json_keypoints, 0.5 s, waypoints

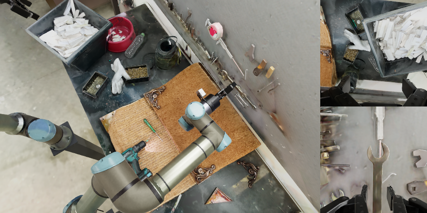R 927 -79 360, 99 10 6, -4 -19 98, 37. L 312 624 581, 48 -2 -88, -1 100 -3, 88. Camera 392 -245 1210, 19 30 -93, 84 -55 0
{"right": {"points": [807.8, -90.8, 352.6, 928.2, -73.8, 331.8, 926.0, -84.5, 387.3]}, "left": {"points": [254.5, 626.7, 686.6, 311.3, 678.1, 579.6, 311.9, 570.6, 582.4]}}

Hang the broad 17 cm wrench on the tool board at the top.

{"right": {"points": [813.4, -137.6, 341.5, 933.3, -143.8, 332.1, 933.1, -145.6, 352.3]}, "left": {"points": [254.4, 626.7, 686.7, 311.1, 678.2, 579.8, 311.8, 570.7, 582.5]}}
